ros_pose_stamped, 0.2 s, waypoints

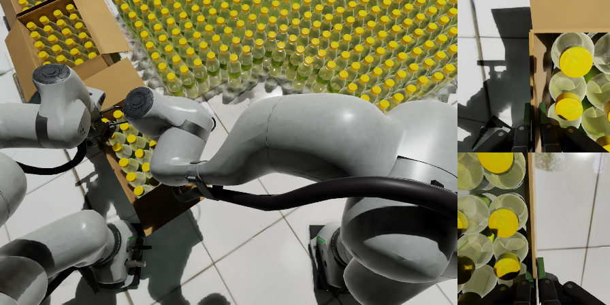R 307 130 173, 7 -5 -100, 55 -83 8, 9. L 312 411 174, -14 20 -97, 57 -79 -24, 13. Camera 59 -45 929, 28 4 -96, 1 -100 -4
right_pose: {position: {x: 0.3071, y: 0.1301, z: 0.1727}, orientation: {x: 0.956, y: 0.290, z: 0.024, w: 0.036}}
right_gripper: {position: 0.0087}
left_pose: {position: {x: 0.3120, y: 0.4109, z: 0.1740}, orientation: {x: -0.945, y: -0.304, z: 0.035, w: 0.118}}
left_gripper: {position: 0.0135}

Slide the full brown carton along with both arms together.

right_pose: {position: {x: 0.3092, y: 0.1261, z: 0.1747}, orientation: {x: 0.955, y: 0.292, z: 0.025, w: 0.036}}
right_gripper: {position: 0.0288}
left_pose: {position: {x: 0.3099, y: 0.4129, z: 0.1760}, orientation: {x: -0.945, y: -0.304, z: 0.035, w: 0.118}}
left_gripper: {position: 0.0288}
